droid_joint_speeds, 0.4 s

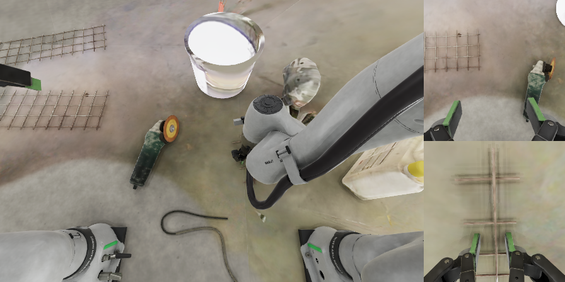R joints 17 15 18 -151 -9 161 32, 310 -135 12, -8 -2 -100, 23 -97 0, 34. L joints 5 -62 5 -161 0 126 10, 349 432 395, 45 0 -89, 0 -100 1, 86. Camera 77 4 721, 40 0 -91, 1 -100 0

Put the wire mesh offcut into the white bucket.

[-0.02, -0.01, 0.00, -0.02, 0.00, 0.01, -0.02, 1.00, 0.00, 0.00, 0.00, 0.00, 0.00, 0.00, 0.00, 0.00]
